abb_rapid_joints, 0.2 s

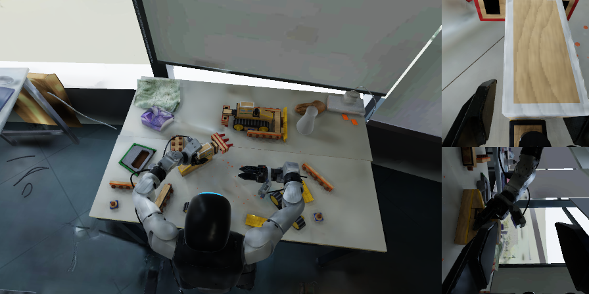R joints -77 -55 82 50 -77 -73 -86, 295 -90 165, 0 100 3, -1 -3 100, 51. L joints -72 50 -74 31 -69 15 -30, 419 78 56, 49 -64 -60, -79 -61 0, 51. Camera -153 -39 1107, 51 3 -86, 7 -100 0
T_ROB_R: MoveAbsJ [-77.5,-54.5,82.2,49.6,-77.1,-73.5,-86.2], vmax, fine, tool0;
T_ROB_R: g_MoveTo 50.7;
T_ROB_L: MoveAbsJ [-72.5,49.8,-73.7,31.0,-68.8,15.5,-29.8], vmax, fine, tool0;
T_ROB_L: g_MoveTo 51.1;

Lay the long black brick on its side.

T_ROB_R: g_MoveTo 51.1;
T_ROB_L: MoveAbsJ [-72.7,49.8,-74.1,31.0,-68.6,15.8,-29.9], vmax, fine, tool0;
